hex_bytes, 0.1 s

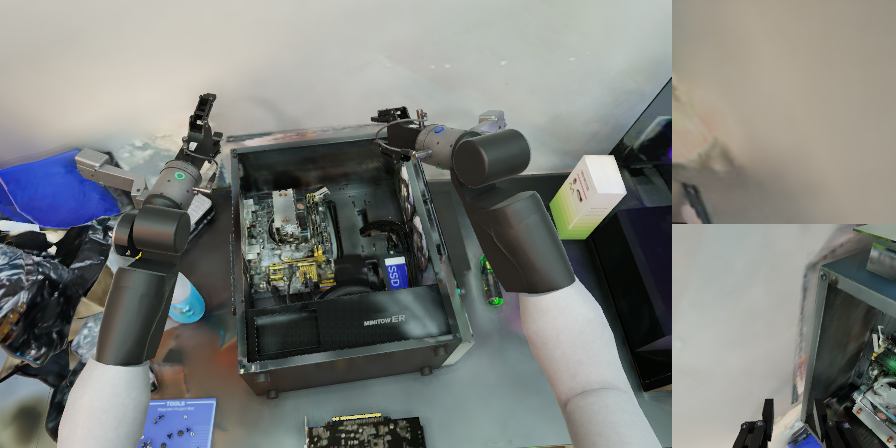R 74 592 526, -48 57 67, 9 79 -61, 33. L -210 583 545, 15 20 97, 9 -98 19, 70. Camera 878, 0 86 50, 100 0 0

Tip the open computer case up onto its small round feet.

8008008008008008008C17217798438B87AA79B000
